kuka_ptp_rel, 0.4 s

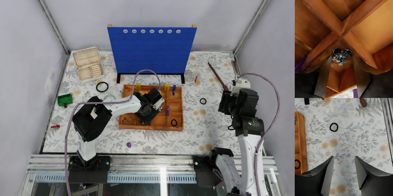R joints -8 41 49 -45 0 0, 228 -336 223, 80 -11 -60, -14 -99 -1, 41. L joints -50 107 68 -37 1 -5, 230 39 28, 18 -17 -97, -71 -71 0, 43. Camera -176 25 981, 50 0 -87, 0 -100 0

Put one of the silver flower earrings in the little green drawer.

R: GRIP(40.6)
L: PTP_REL {A1 0.12, A2 1.03, A3 -1.30, A4 2.30, A5 -0.03, A6 0.08}
L: GRIP(43.5)
